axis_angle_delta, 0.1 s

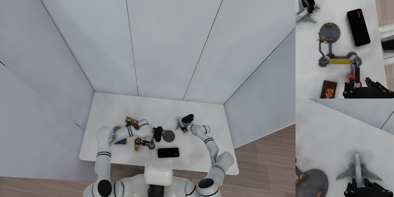R 447 -257 26, 35 17 -92, 45 -89 1, 29. L 307 58 141, 0 2 -100, -98 20 0, 42. Camera 27 21 1349, 46 1 -89, 1 -100 -1

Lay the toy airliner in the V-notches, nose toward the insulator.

right position: 0.0 0.3 -0.3; rotation: 0.86 0.09 0.50 0.2; gripper: 2.8
left position: 0.1 -0.1 0.7; rotation: 0.88 0.02 -0.48 0.1; gripper: 4.2
